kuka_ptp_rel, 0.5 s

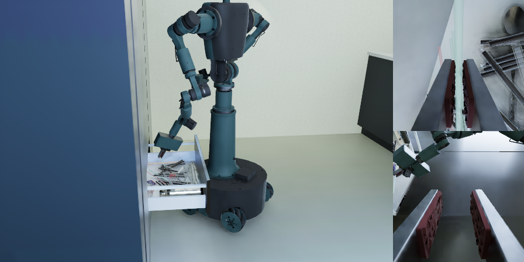R joints 125 -119 133 52 35 -115 -21, 320 -55 417, -28 96 -1, -1 0 100, 21. L joints -59 -82 132 -75 58 49 -49, 261 360 106, 43 19 -88, -43 -82 -39, 5. Base. Camera -983 1769 943, 54 -77 -34, -82 -57 0

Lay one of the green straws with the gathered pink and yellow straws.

R: GRIP(20.3)
L: PTP_REL {A1 -0.06, A2 -1.56, A3 -4.20, A4 -3.12, A5 -11.49, A6 -5.55, A7 -5.12}
L: GRIP(1.6)
